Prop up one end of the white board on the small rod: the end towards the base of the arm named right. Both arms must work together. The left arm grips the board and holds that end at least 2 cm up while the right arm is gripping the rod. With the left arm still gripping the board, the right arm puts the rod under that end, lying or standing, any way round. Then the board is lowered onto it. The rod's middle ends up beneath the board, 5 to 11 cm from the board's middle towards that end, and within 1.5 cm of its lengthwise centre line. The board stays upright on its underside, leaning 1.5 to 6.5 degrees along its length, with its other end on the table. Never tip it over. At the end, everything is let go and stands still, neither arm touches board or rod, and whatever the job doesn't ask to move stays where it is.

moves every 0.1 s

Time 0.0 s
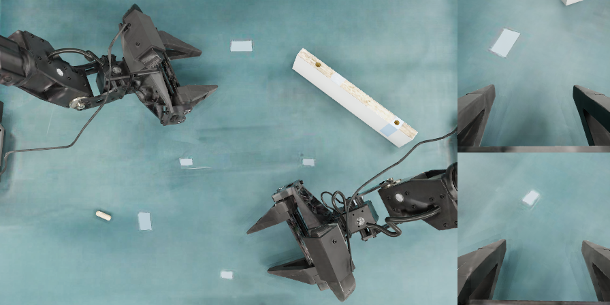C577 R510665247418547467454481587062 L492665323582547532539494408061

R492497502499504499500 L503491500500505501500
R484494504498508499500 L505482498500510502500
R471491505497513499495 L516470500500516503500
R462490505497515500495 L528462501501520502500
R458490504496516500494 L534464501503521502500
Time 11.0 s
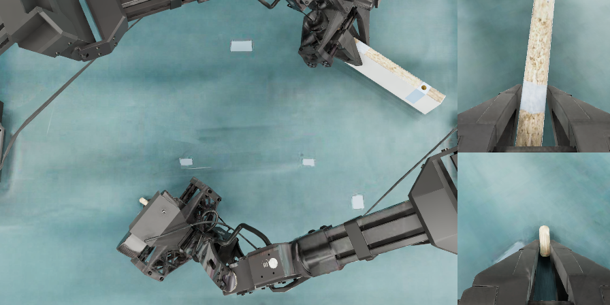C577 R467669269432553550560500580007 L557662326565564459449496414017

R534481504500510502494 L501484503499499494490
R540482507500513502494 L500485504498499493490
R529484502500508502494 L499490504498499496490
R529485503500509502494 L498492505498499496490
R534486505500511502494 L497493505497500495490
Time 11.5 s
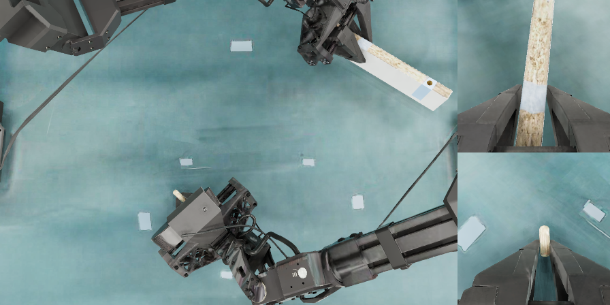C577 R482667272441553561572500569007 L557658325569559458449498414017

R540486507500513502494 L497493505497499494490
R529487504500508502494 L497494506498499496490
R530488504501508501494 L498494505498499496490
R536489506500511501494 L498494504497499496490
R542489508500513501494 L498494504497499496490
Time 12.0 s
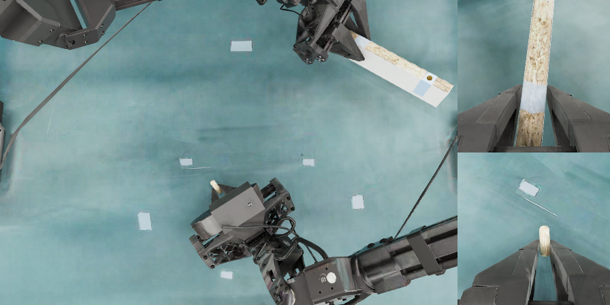C577 R497665275453553570583501556007 L556658326573553456449498414017

R530491504500509501494 L498495505498499497490
R531492505501509501494 L498494505499499497490
R536492508501511501494 L498495504
R543492509501513501494 L498495503499500497490
R531493506501509501494 L498495504
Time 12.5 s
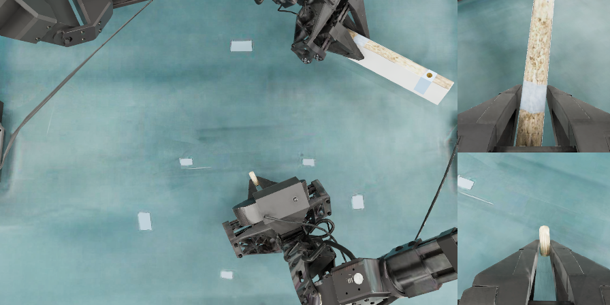C577 R511664278465553577591501541007 L556657326574550455450498414017

R531493506501509500494 L498496504
R536494509500510500494 L498496504
R543494510501512500494 L499498501
R532495507501509501494
R532496507501509500494
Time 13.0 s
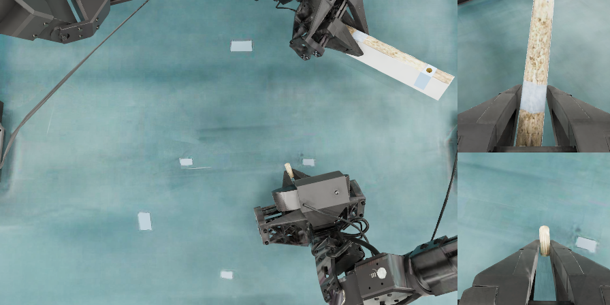C577 R525663281478553582597501526007 L555656327575549456450498413017

R537496510501511500494
R544496512501513500494
R532496508501509500494
R532497509501509499494
R537497511501511499494
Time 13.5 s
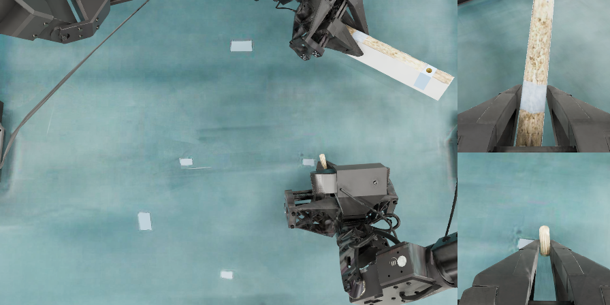C577 R539663285492554584600502509007 L555656327575549455450498413017

R544497514501513499494
R533497510502509499494
R533498511502509499494
R537498514502510499494
R543498516501512499494
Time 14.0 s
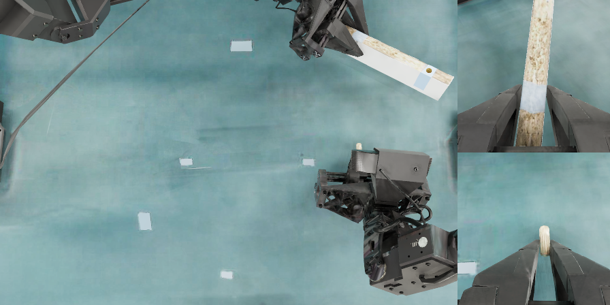C577 R554662289505554584600502492007 L555656327575549455450498413017

R532498513501509499494
R533499516502510499494
R535500519502511499494
R535500520502512499494
R531500517501510498494
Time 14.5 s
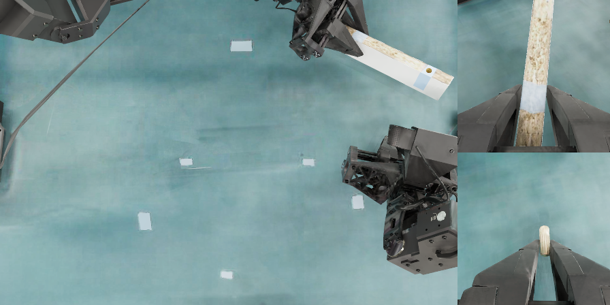C577 R566662295518554582597502477007 L555656327575549455450498413017

R522499512501507498494
R518499512501505498494
R516500513502505499494
R516500514502505499494
R514500512501504498494
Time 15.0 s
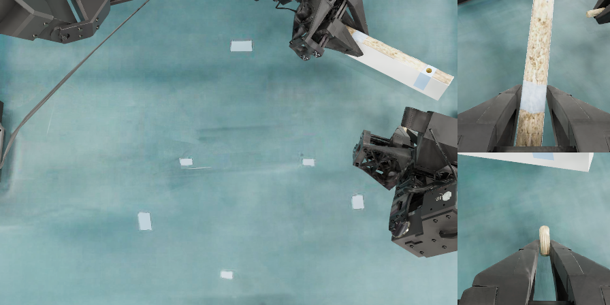C577 R572663298524554580595502470007 L555656327575549455450498413017

R513500511501504498494
R513500511502504498494
R513500510502503498494
R513499510502503498494
R511499508502502498494
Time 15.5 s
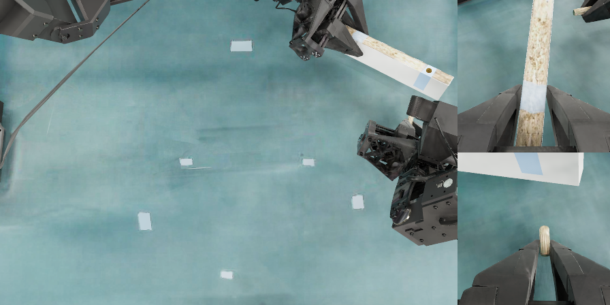C577 R574663301528554579594502466007 L555656327575549455450498413017

R509499507
R507500505
R506500504
R507499504
R507499504
R505499503
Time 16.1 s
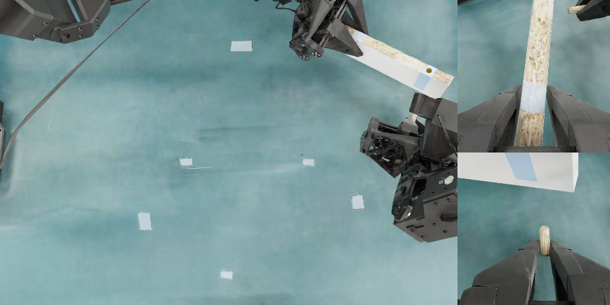C577 R575663302529553579594501465007 L555656327575549455450498413016

R503499502
R502500501
hold
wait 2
R500505503
R500509507
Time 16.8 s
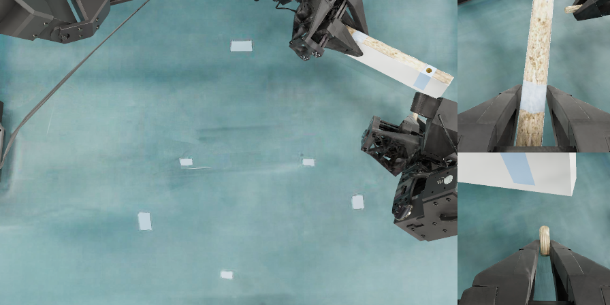C577 R576663303529552580594501465007 L555656327575549455450498413016

R501514512
R502516515
R502512511
R502509509
R502508509
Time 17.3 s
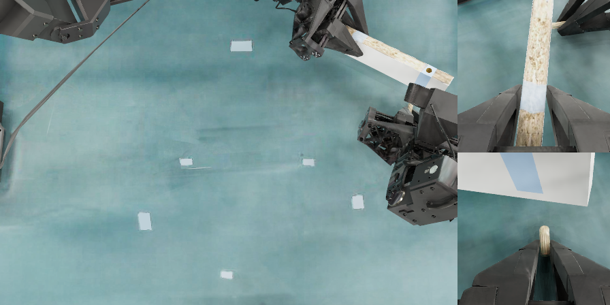C577 R577668308529552580594501465007 L555656327575549455450498413016

R503508510
R503507509
R502505505
R502505504
R502506505
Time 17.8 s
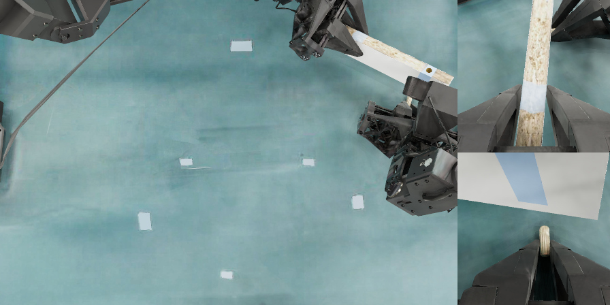C577 R577670311529552580594502465007 L555656327575549455450498413016

R503506506
R503505506
R503504504
R503504502
R502504500
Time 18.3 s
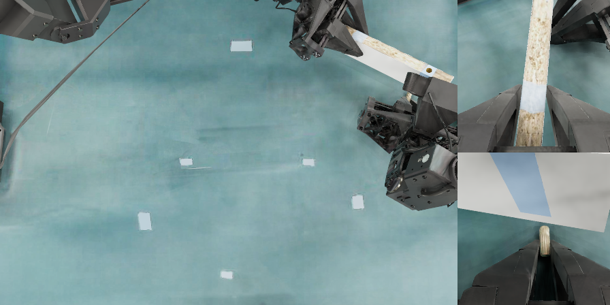C577 R577670313529551581594502465007 L555656327575549455450498413016

R502504500
R502504500
R502504499
R502504499
R502504499
R502504499498501500520
R502504499498501500520
R502504499498501500515
R502504498
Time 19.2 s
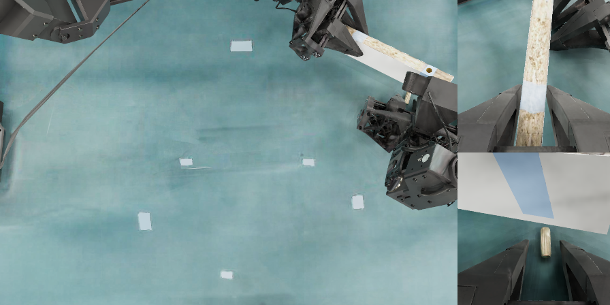C577 R577670314528551581594502466024 L555656327575549455450498413016

R502504499
R503504499
R503504498
R499498488
R495492478
R491485471 L501503500501500503490
R487483471 L501507499502500505490
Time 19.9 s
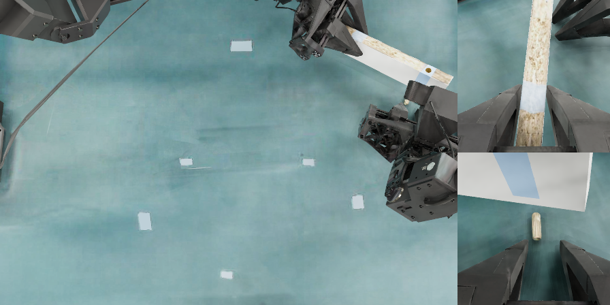C577 R577667308531552580593501464025 L555656328574550456450498413016

R488484475 L502508499502500505490
R492490484 L503508497502501504490
R493491487 L503514496503501505490
R493491488 L503519496503500507490
R493492489 L502521496502500507490
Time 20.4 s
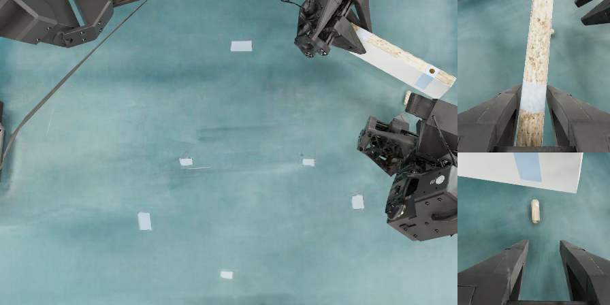C577 R575663302531552580593501463025 L556655328572556458450499413016

R494495492 L501522497502500506490
R494498494 L500523498501500504490
R494499495 L500523499501500504490
R495500495 L500523499500500503490
R495500495 L501523498
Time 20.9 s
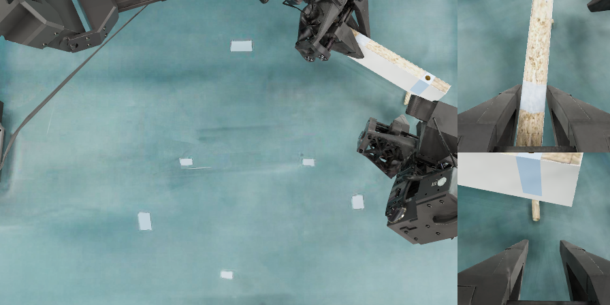C577 R575662301531552580593501463025 L556659327569560459450500414016

R496499496 L500523498
R497499497 L500521498
R498500498 L500518498
R498500499 L500519498
L500518498
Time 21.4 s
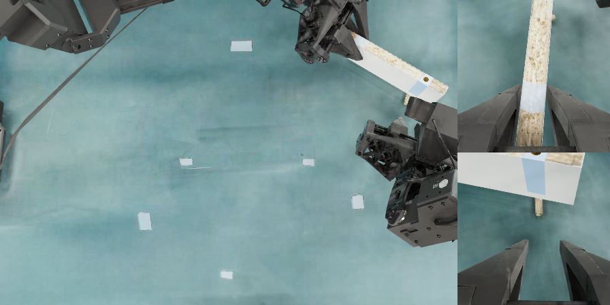C577 R574662301530553579593501464025 L556661327569560460450500413016

L500516498
L500515498
L500515498
L500511498
L500506498
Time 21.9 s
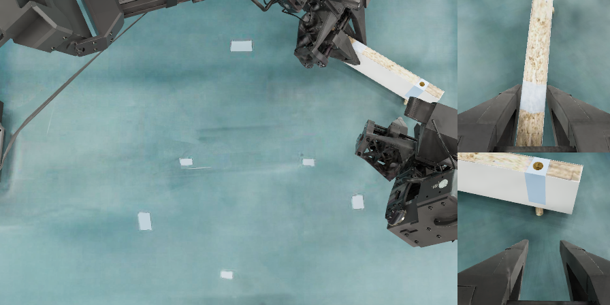C577 R574662301530553579593501464025 L556664327569560459450498414016

L500503499
hold
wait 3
L499500501500500500528
L499500501500500500528
L500501500500500500522
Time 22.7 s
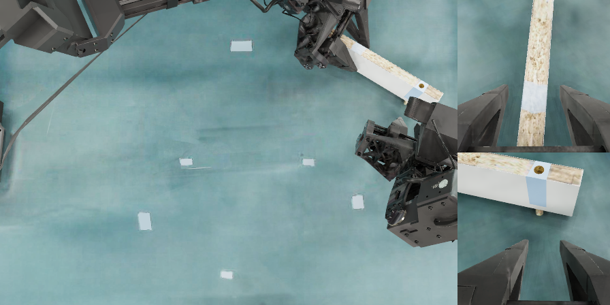C577 R574662301530553579593501464025 L556664327568560459450498414041

hold
hold
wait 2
L496487502500500500510
L493475504500500501510
L487459508500500500506
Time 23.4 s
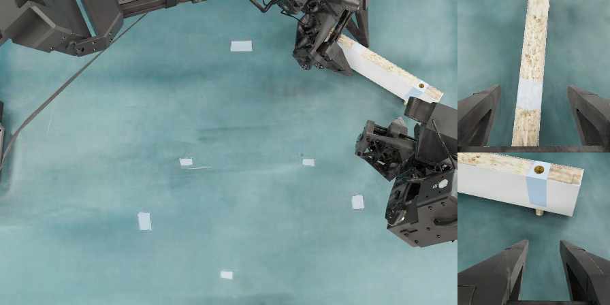C577 R574662301530553579593501464025 L555663326567561458449497414052

L483444513
L487455514
L492473511
L496488505
L497490502
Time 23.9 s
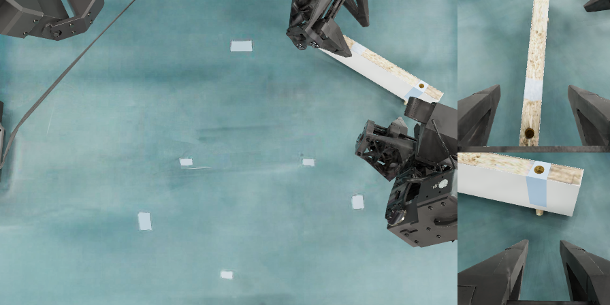C577 R574662301530553579593501464025 L552653329568561458449498414052

L498489502
L498488502
L499490502
L499495501
L499498502
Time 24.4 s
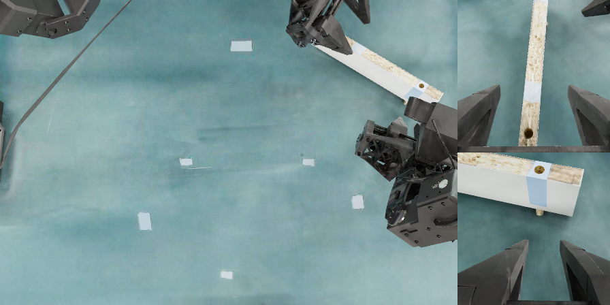C577 R574662301530553579593501464025 L552650329568560459449498414052

hold
hold
hold
hold
hold
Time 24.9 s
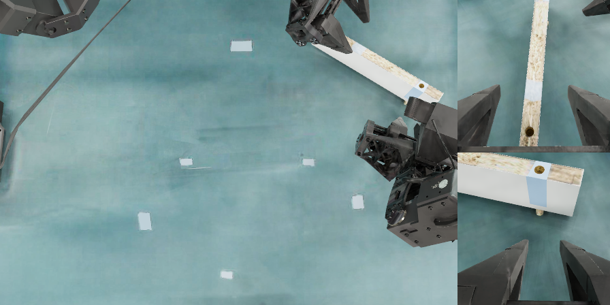C577 R574662301530553579593501464025 L551650329568560459450498414052

hold
hold
hold
hold
hold
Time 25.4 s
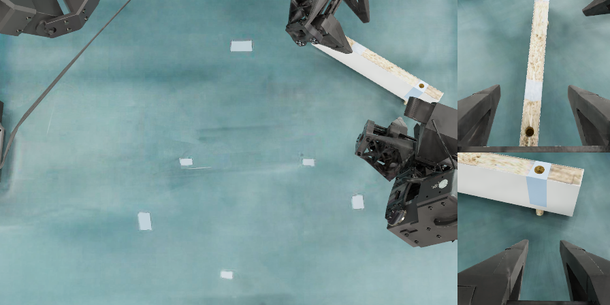C577 R574662301530553579593501464025 L551650329568560459450498414052

hold
hold
hold
hold
hold
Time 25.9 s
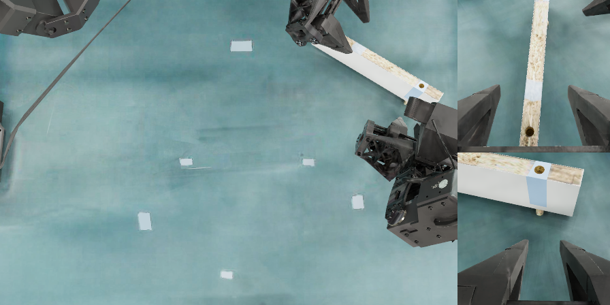C577 R574662301530553579593501464025 L551650329568560459450498414052

done
